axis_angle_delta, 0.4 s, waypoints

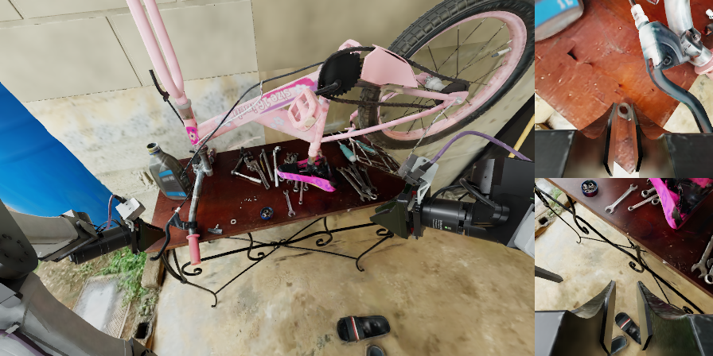R 344 -194 150, 50 76 -42, 83 -55 0, 23. L 320 405 19, 74 -50 -45, -56 -83 -1, 15. Camera 54 -2 558, 68 14 -72, 13 -99 -7

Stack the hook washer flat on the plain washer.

right position: 0.0 0.0 0.0; rotation: -0.37 0.82 0.43 0.1
left position: 0.0 0.5 8.6; rotation: 0.32 0.49 0.81 14.1; gripper: 1.1
